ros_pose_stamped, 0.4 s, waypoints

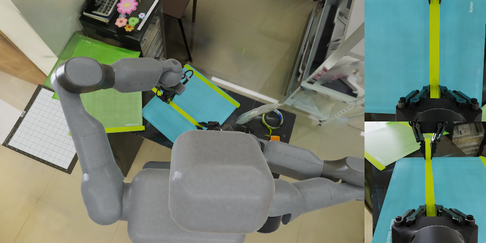R 351 -49 64, 46 57 -68, 78 -62 1, 18. L 458 86 66, 0 0 -100, -78 63 0, 18. Camera -7 21 1209, 31 0 -95, 4 -100 1
right_pose: {position: {x: 0.3506, y: -0.0485, z: 0.0636}, orientation: {x: -0.824, y: -0.398, z: -0.365, w: 0.171}}
right_gripper: {position: 0.0184}
left_pose: {position: {x: 0.4582, y: 0.0856, z: 0.0664}, orientation: {x: 0.433, y: -0.902, z: 0.001, w: 0.000}}
left_gripper: {position: 0.0180}

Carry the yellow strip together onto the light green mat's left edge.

right_pose: {position: {x: 0.3515, y: -0.0231, z: 0.0632}, orientation: {x: -0.824, y: -0.398, z: -0.365, w: 0.172}}
right_gripper: {position: 0.0124}
left_pose: {position: {x: 0.4594, y: 0.1102, z: 0.0657}, orientation: {x: 0.433, y: -0.902, z: 0.001, w: 0.000}}
left_gripper: {position: 0.0098}
